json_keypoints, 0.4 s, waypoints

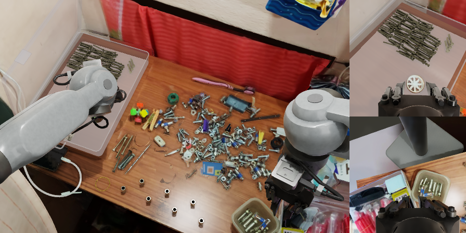R 275 -240 117, -25 0 -97, 70 70 -18, 20. L 708 110 18, 50 2 -87, 3 -100 0, 48. Camera 125 22 914, 48 -9 -87, -19 -98 0
{"right": {"points": [304.9, -240.4, 233.1, 261.2, -254.2, 120.4, 289.4, -226.1, 113.3]}, "left": {"points": [648.4, 108.1, 122.4, 708.8, 76.0, 18.1, 706.7, 144.2, 18.2]}}

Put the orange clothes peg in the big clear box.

{"right": {"points": [305.1, -240.4, 233.3, 261.5, -254.3, 120.6, 289.6, -226.3, 113.5]}, "left": {"points": [649.4, 108.1, 123.6, 710.8, 74.9, 19.9, 708.7, 145.5, 20.0]}}
